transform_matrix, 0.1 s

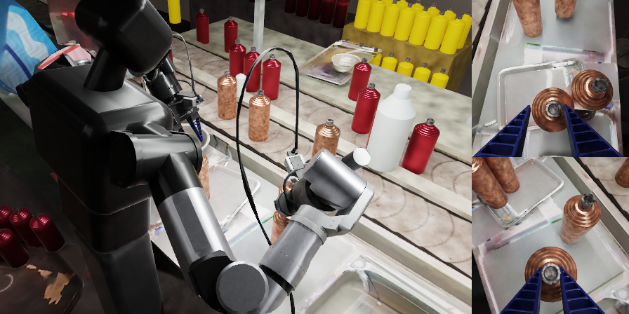R 272 -331 179, 28 58 -77, 89 -46 -2, 24. L 288 50 176, 9 -63 -77, -99 -13 0, 46. Camera -305 -714 873, 56 56 -62, 71 -70 1
right matrix: 0.361 0.889 0.280 0.272 0.678 -0.457 0.575 -0.331 0.640 -0.018 -0.768 0.179; gripper: 0.024
left matrix: 0.102 -0.991 0.088 0.288 -0.762 -0.135 -0.633 0.050 0.639 -0.002 -0.769 0.176; gripper: 0.046

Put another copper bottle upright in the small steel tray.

right matrix: 0.279 0.934 0.226 0.267 0.712 -0.358 0.604 -0.290 0.645 -0.008 -0.764 0.188; gripper: 0.000
left matrix: 0.179 -0.971 0.158 0.334 -0.751 -0.239 -0.615 0.059 0.635 -0.009 -0.772 0.187; gripper: 0.048
